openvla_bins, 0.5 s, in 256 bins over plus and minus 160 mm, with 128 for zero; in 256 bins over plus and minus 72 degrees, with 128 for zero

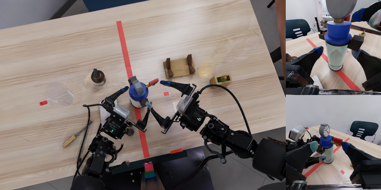R 35 -6 630, -82 -54 17, 56 -81 17, 69. L -14 3 701, 56 -79 24, 83 55 -11, 84. Camera 779, 1 -21 -98

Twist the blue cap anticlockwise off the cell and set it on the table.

134 139 127 128 128 128 192 125 130 128 127 127 127 229
